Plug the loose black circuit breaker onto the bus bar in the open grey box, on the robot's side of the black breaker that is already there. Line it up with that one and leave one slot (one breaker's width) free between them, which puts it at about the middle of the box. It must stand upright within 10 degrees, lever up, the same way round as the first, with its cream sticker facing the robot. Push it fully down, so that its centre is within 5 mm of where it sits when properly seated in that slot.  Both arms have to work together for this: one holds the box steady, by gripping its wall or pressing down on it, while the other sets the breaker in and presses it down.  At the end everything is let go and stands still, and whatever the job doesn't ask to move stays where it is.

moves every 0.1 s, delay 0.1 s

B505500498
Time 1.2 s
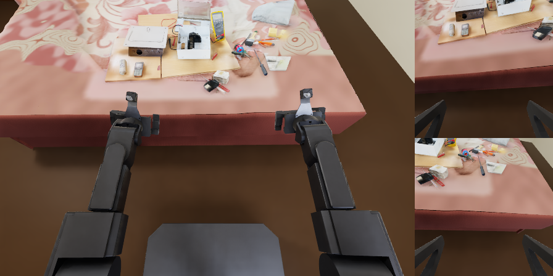C560 R576625351509552585599485499099e582603233 L443628349492555583599515499099e436603233

R502499501 B510500499
R502499501 B515500500
R502499500 B519500500
R502499500 B520500500
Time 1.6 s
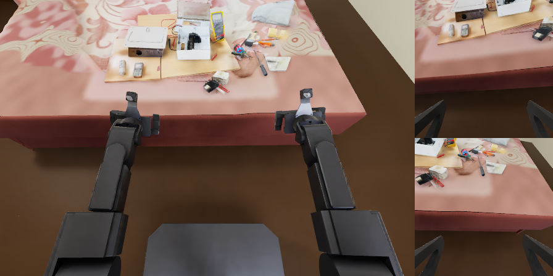C560 R576625351509552585599485499099e582603233 L443628349492555583599515499099e436603232

R502499501 B521500500
B521500500
B521500500
B521500500
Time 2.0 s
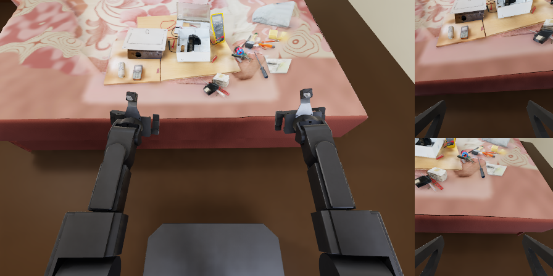C560 R576625351509552585599485499099e582603233 L443628349492555583599515499099e436603232

B521500501
B520500501
B520500500
B520500500
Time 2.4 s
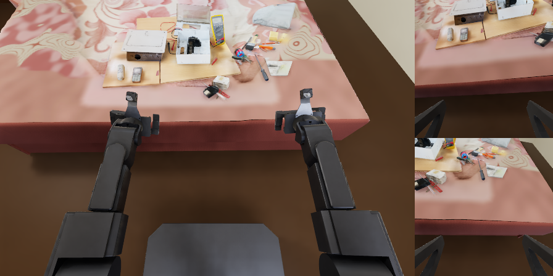C560 R576625351509552585599485499099e582603233 L443628349492555583599515499099e436603232

B521500500
B521500500
B521500500
B521500501
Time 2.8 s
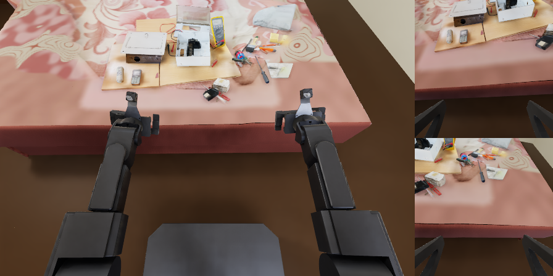C560 R576625351509552585599485499099e582603233 L443628349492555583599515499099e436603232

B521500501
B521500500
B520500500
B520500500
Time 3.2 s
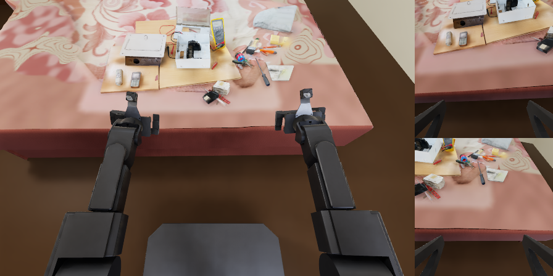C560 R576625351509552585599485499099e582603233 L443628349492555583599515499099e436603232

B520500501
B521500501
B521500500
B521500500
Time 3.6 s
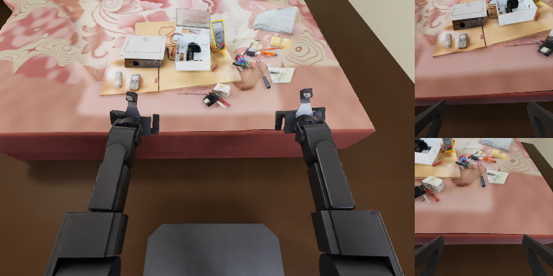C560 R576625351509552585599485499099e582603233 L443628349492555583599515499099e436603232

B521500500
B521500501
B521500501
B521500501
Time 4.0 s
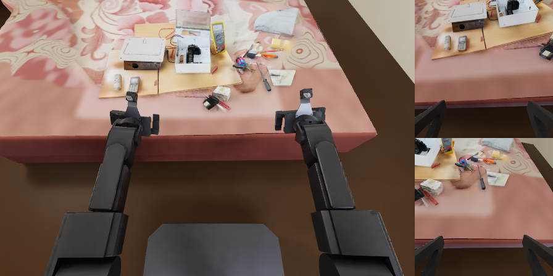C560 R576625351509552585599485499099e582603233 L443628349492555583599515499099e436603232

B521500501
B520500500
B520500500
B520500501
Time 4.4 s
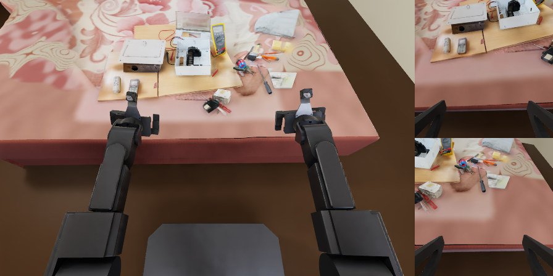C560 R576625351509552585599485499099e582603233 L443628349492555583599515499099e436603232

B521500501
B521500500
B521500500
B521500501
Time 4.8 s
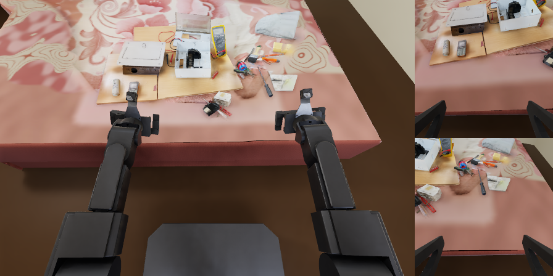C560 R576625351509552585599485499099e582603233 L443628349492555583599515499099e436603232

B521500501
B521500501
B521500500
B521500500
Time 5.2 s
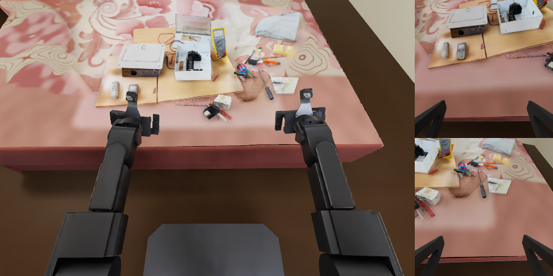C560 R576625351509552585599485499099e582603233 L443628349492555583599515499099e436603232

B520500501
B520500501
B520500500
B520500500
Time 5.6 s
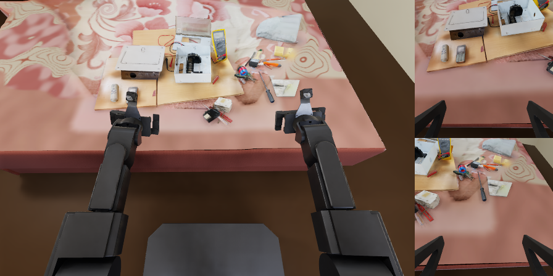C560 R576625351509552585599485499099e582603233 L443628349492555583599515499099e436603232

B521500501
B521500501
B521500501
B521500500
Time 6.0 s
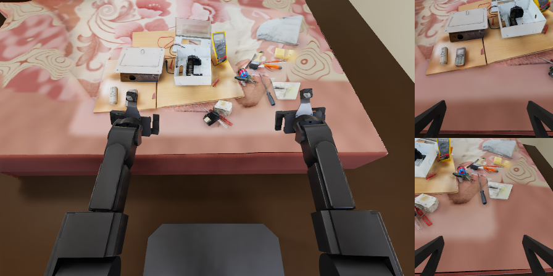C560 R576625351509552585599485499099e582603233 L443628349492555583599515499099e436603232

B521500500
B521500501
B521500501
B521500501
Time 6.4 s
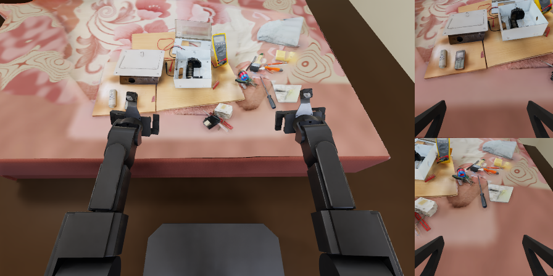C560 R576625351509552585599485499099e582603233 L443628349492555583599515499099e436603232

B521500500
B520500500
B520500501
B520500501
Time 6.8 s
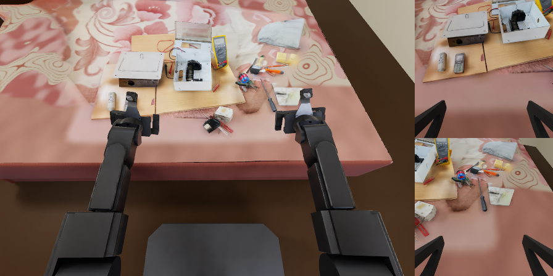C560 R576625351509552585599485499099e582603233 L443628349492555583599515499099e436603232

B521500500
B521500500
B521500501
B521500501
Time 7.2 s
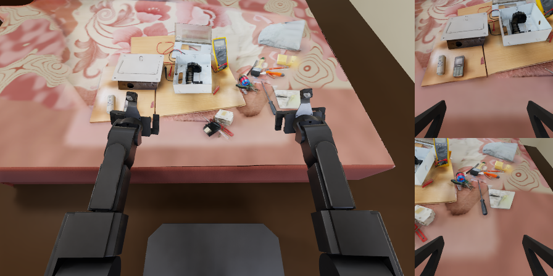C560 R576625351509552585599485499099e582603233 L443628349492555583599515499099e436603232

B521500501
B521500501
B521500500
B521500500
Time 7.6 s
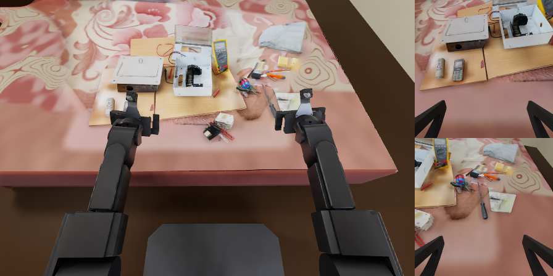C560 R576625351509552585599485499099e582603233 L443628349492555583599515499099e436603232

B520500501
B520500501
B520500501
B521500501
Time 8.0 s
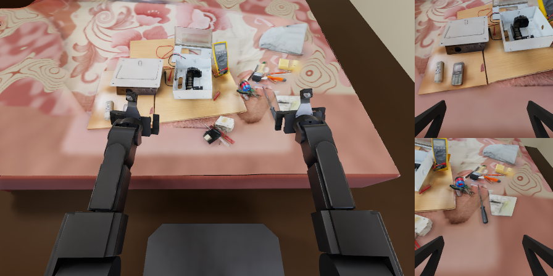C560 R576625351509552585599485499099e582603233 L443628349492555583599515499099e436603232

B521500500
B521500500
B521500501
B521500501
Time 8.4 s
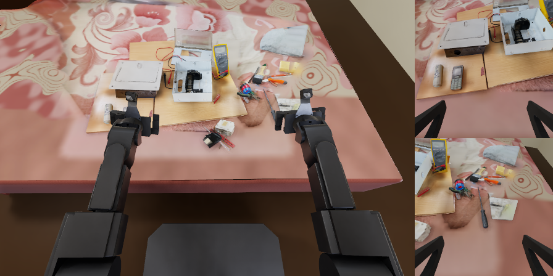C560 R576625351509552585599485499099e582603233 L443628349492555583599515499099e436603232

B521500501
B521500500
B521500500
B520500501
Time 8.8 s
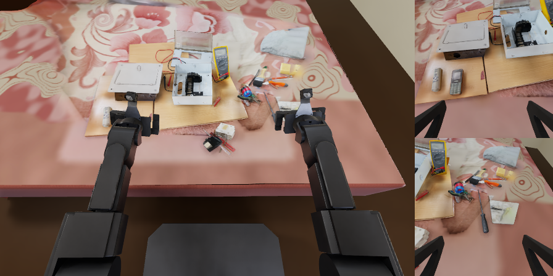C560 R576625351509552585599485499099e582603233 L443628349492555583599515499099e436603232

B520500501
B520501500
B520501500
B521501501
